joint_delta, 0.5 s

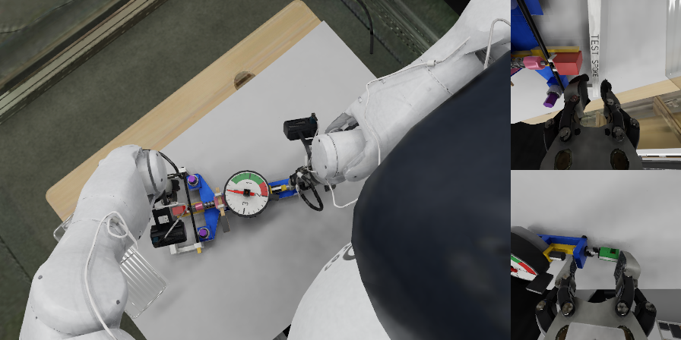R joints -19 -54 -33 -102 80 37 -25, 244 -109 45, 8 16 -98, -43 -88 -18, 73. L joints 8 -81 47 -55 148 -10 37, 429 158 47, 0 0 -100, 44 90 0, 20. Camera 189 84 1082, 14 -12 -98, -63 -78 0

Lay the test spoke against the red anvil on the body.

R500500500503503499499515 L440532497416494473506499
